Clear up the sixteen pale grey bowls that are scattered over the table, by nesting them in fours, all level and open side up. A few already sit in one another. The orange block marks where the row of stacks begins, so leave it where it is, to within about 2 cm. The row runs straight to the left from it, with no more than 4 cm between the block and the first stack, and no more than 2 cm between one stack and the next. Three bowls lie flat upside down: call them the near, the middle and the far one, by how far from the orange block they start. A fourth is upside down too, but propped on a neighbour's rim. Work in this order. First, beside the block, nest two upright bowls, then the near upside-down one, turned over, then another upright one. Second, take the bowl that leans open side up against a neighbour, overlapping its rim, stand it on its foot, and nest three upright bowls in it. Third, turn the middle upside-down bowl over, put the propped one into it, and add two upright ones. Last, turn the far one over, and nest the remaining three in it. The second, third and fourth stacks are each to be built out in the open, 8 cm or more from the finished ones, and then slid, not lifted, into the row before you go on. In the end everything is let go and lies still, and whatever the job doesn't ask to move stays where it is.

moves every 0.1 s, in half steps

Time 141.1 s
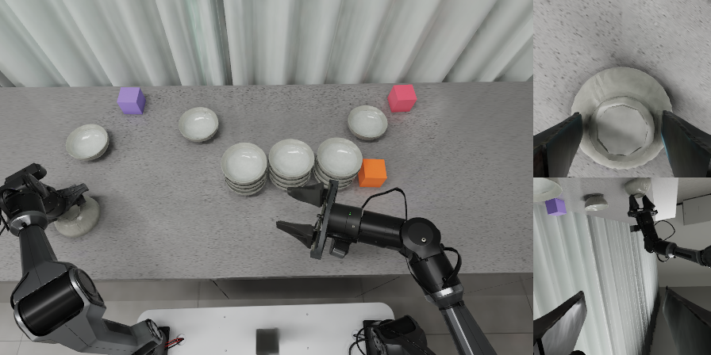C564 R511645306405516528470485406065 L375706331483596524580500560067

R485488511485496518500
R487490510487496517500
R490490506489496513500
R492490502492496511500
R497492499497498506500
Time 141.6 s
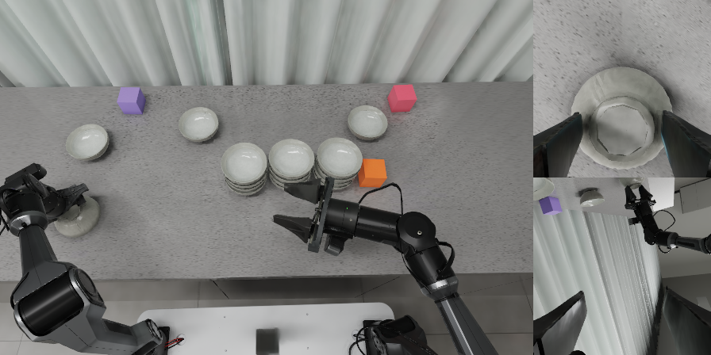C564 R510644308405512527471477407065 L375706331483596524580500560067

R498494497
R500496496
R500498496
hold
hold
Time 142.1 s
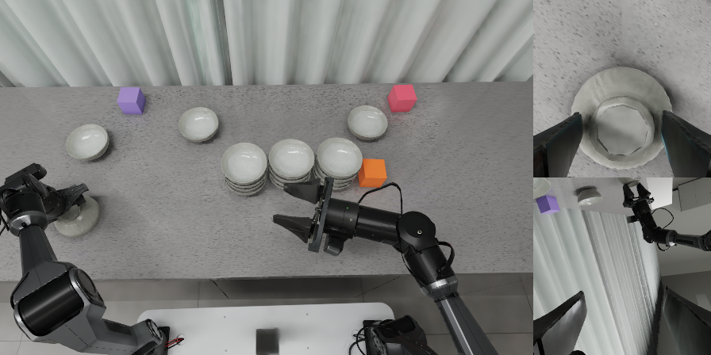C564 R509644308404510527472476407065 L375706331483596524580500560067

hold
R500498500500500500467 L500500500500500500460
R500500500500500500467 L500500500498500501460
R500498500500500500482 L502500499498500501460
R500500500 L502500499500500500460
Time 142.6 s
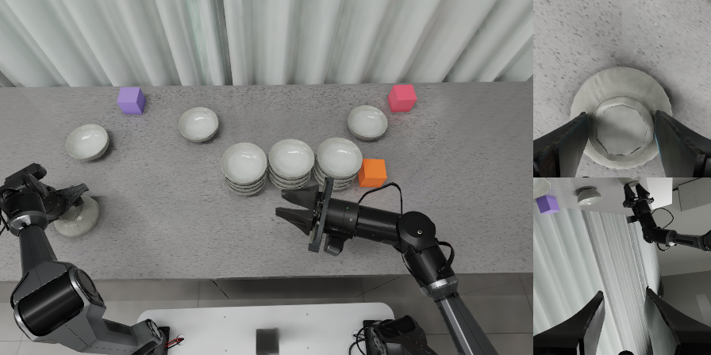C564 R509644308404510527472476407033 L375706331483596524580500560056

L500500500500502500460
hold
hold
L509484504502500499490
L517466509505500497490
L559458527514502485490
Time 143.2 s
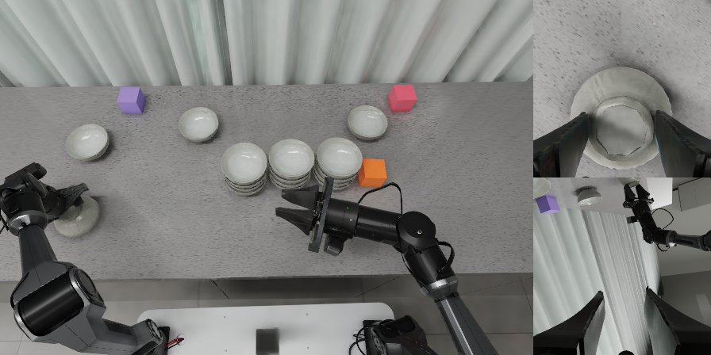C564 R509644308404510527472476407033 L376705332484596524581499559056

L601454544524502473490
L641450554531502462490
L658448553535502455490
L669448543532502450490
L671444539531502446490
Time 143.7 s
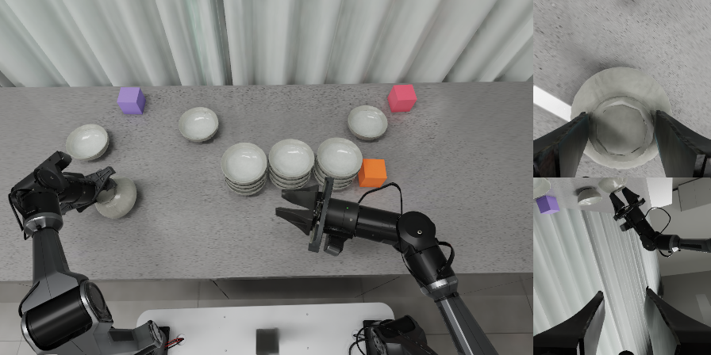C564 R509644308404510527472476407033 L404697341509591541577468555056

L672438529529500442490
L674432524528500440490
L672424516526500437490
L671418509524500433490
L667412495520500429490
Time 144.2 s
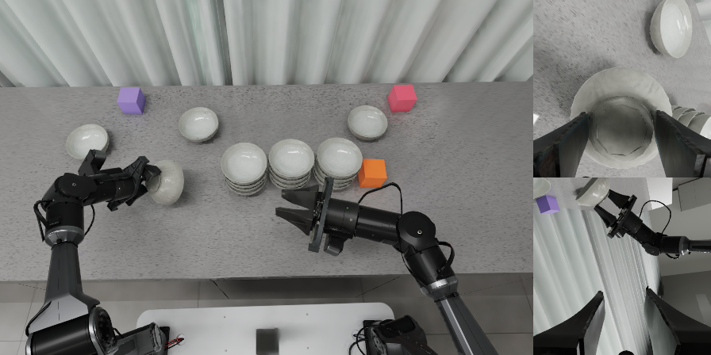C564 R509644308404510527472476407033 L438685344540574553559434547056

L666408485515500425490
L661400471510502421490
L656394463508504417490
L646388450503506416490
L641382441499508413490
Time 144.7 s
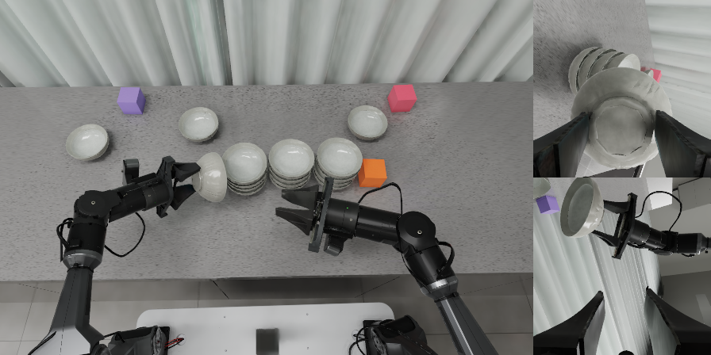C564 R509644308404510527472476407033 L468668337570546556524412542056

L626382434492510413490
L614382429489512415490
L587402442489510431490
L565420456490510446490
L539442476493506463490
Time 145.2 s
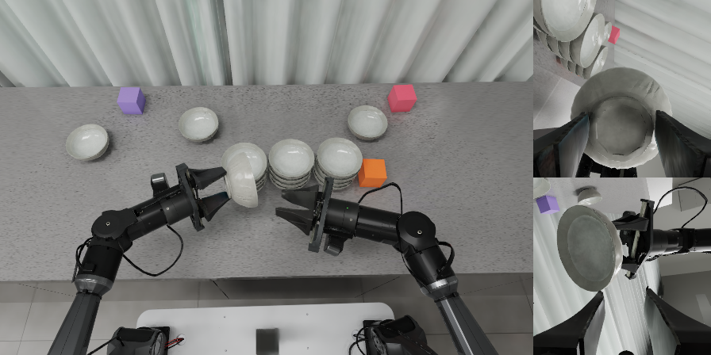C564 R509644308404510527472476407033 L485654327583520552493411545056

L524458486494506473490
L516466491497506479490
L513468490496506481490
L513468490496506481490
L513468490496506481490
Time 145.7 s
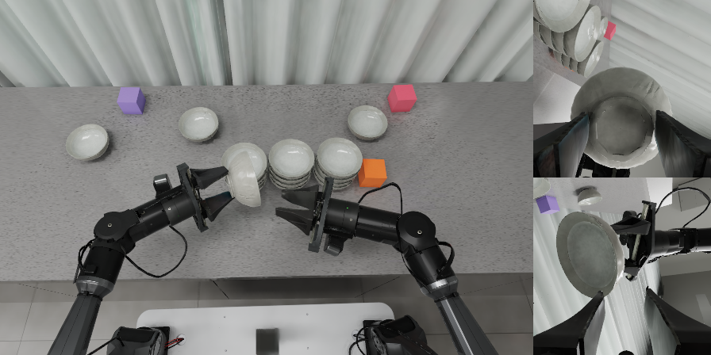C564 R509644308404510527472476407033 L486651326584516552488412546056

L511472491498506485490
L511478491500506488490
L508484493501506493490
L504490495
L502496499
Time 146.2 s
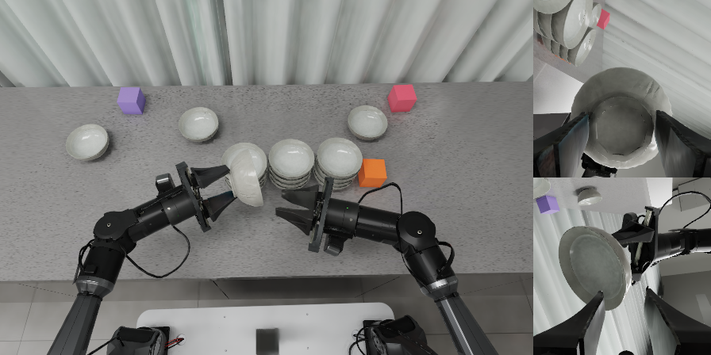C564 R509644308404510527472476407033 L488648325586511550484413547056

hold
L499504503
L497504504
L497504504
L499504503
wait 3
R485498502503500496500
R471498505503500494500
R457500513504500491500
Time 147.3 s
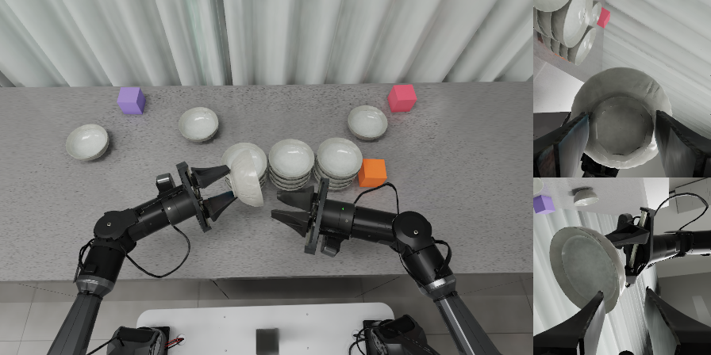C564 R506643307404512524473478406033 L488648325586511550484413547056

R453504522502502492500
R458504524503504494500
R466504521503504496500
R482500517503504498500
R492498511503504498500
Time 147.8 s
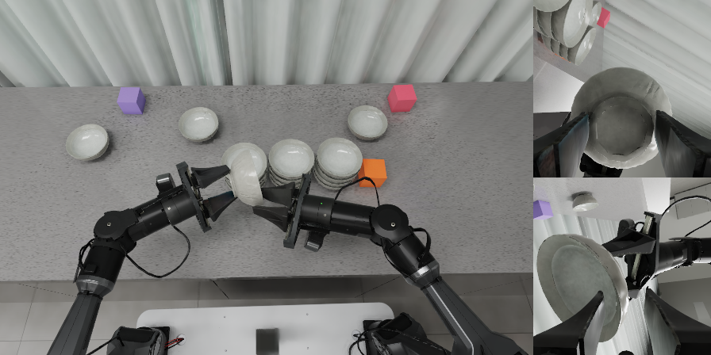C564 R499645310404515524473477406033 L488648325586511550484413547056

R499494507505504497500
R501490506506504499500
R501492506506504499500
R503492505506504499500
R502494503
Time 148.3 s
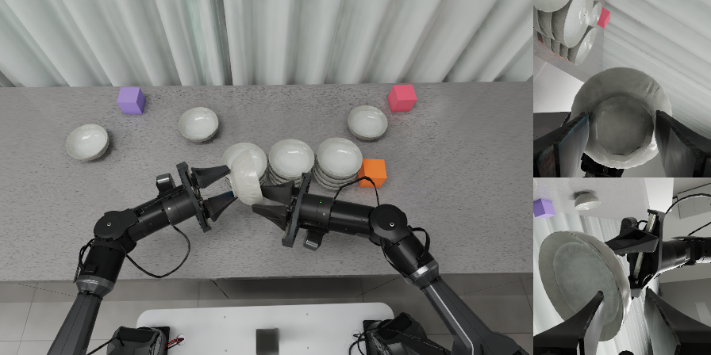C564 R499645310404515525472478407033 L488648325586511550484413547056

R501496502
hold
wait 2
R502496499
hold
hold
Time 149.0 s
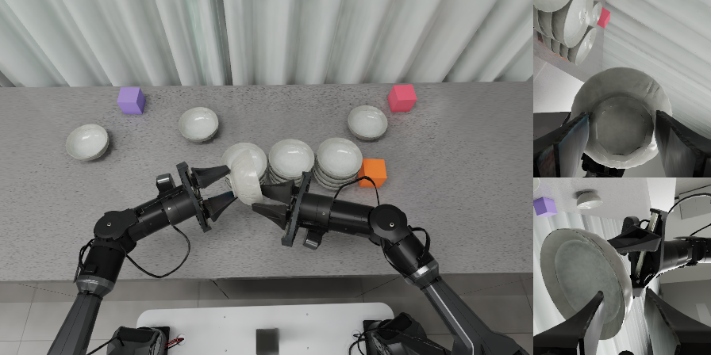C564 R499645311405515526471479407033 L488648325586511550484413547056

R502498499500500500467
R502498499500500500467
R501498497500500500483
R501500497500498500489
R501500497500500500489
R501500497500500500489
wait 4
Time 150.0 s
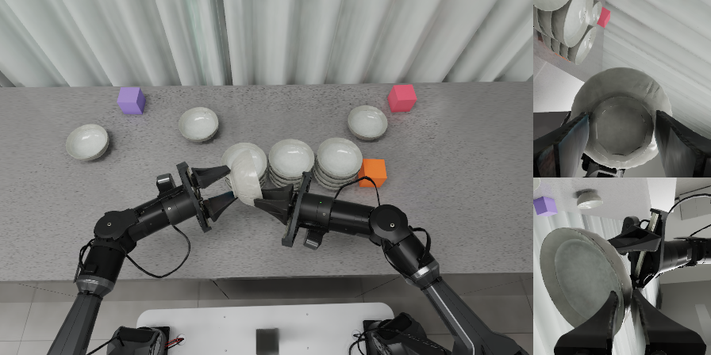C564 R499644311405515526471480406011 L488648325586511549484413547056

L500500500500500500515
L500500500500500500515
L498500501500498500511
hold
hold
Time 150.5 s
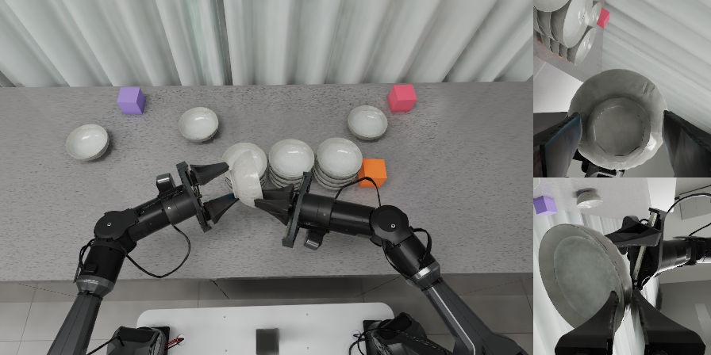C564 R499644310405515526471480406011 L488648325586511550483413547069

hold
L481502499
L462506498499500503500
R503504505504496495490 L440520527496494514500
R506508510508492489490 L431534553491492525500
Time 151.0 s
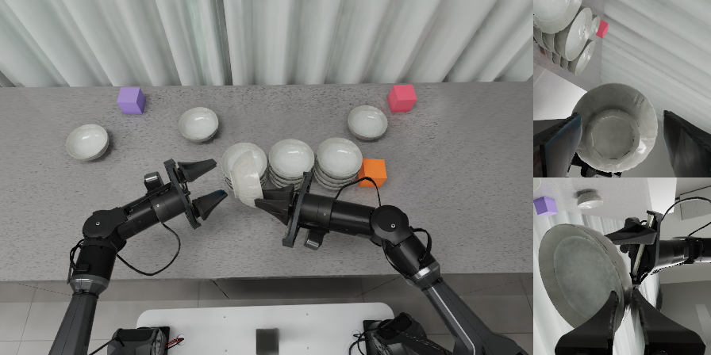C564 R499645311405515526471481406011 L480649329583514554484413547069

R480542514526480465490 L415548582487486535500
R451572514544468443490 L402560599483482539500
R429598517561460429490 L389566600480478539500
R420608517570454424490 L382568596479478540500
R418608521578452426490 L373566585479476537500
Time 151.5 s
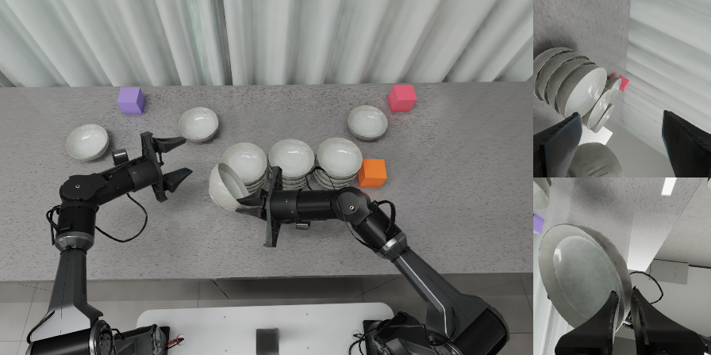C564 R487661312413548511498518402011 L458663350568541561498417556069

R418602526583450428490 L367564577479476537500
R415594529592446432490 L358562566481474536500
R412584536599444435490 L354558559481472536500
R410568537600444441490 L346554548482470538500
R409554538601444448490 L337550541486470540500
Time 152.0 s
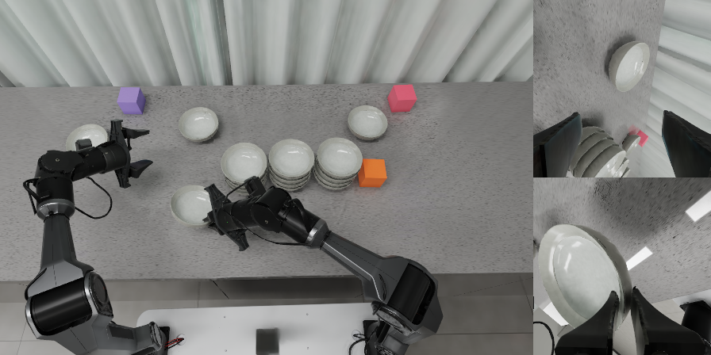C564 R467686312441580513554551433011 L428678364545564563505428569069

R428530536583456465490 L331546531486470540500
R448508534566466479490 L327542524486468540500
R469480531545480495490 L324536514487468542500
R483456535535490505490 L321532509487466542500
R489444534529494511490 L324526501489468541500
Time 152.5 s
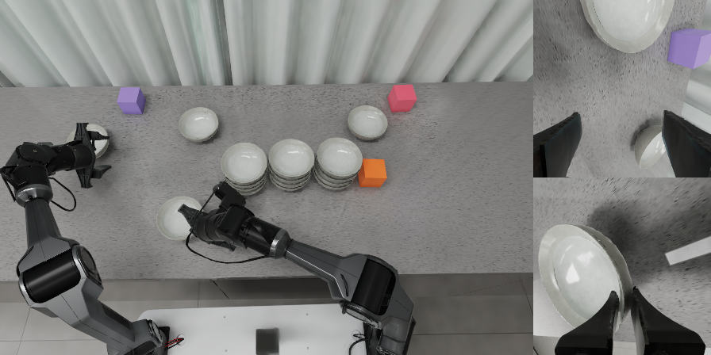C564 R460698312453586520574551456011 L395693367519580557505441581069

R491440533527496512490 L328522496490468540500
R491440533527496512490 L362512495495474535500
R491440533527496512490 L393500498498480533500
R492446527523496512490 L434482501503488526500
R496458518517498509490 L455468502507494524500
